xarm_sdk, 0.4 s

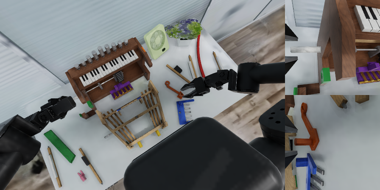R 272 -305 59, 25 66 -70, -93 36 0, 33. L 510 230 145, 44 -38 -81, -88 0 -47, 28. Camera 163 28 848, 26 -16 -95, -52 -85 0
right.set_servo_cartesian([272.3, -305.0, 59.0, 179.8, 45.2, -111.3])
right.set_gripper_position(261)
left.set_servo_cartesian([510.1, 230.4, 144.6, -149.8, -19.6, -101.1])
left.set_gripper_position(224)

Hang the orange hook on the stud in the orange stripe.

right.set_servo_cartesian([274.7, -298.4, 41.5, 179.7, 44.9, -111.6])
right.set_gripper_position(254)
left.set_servo_cartesian([510.1, 230.5, 144.5, -149.9, -19.6, -101.1])
left.set_gripper_position(230)
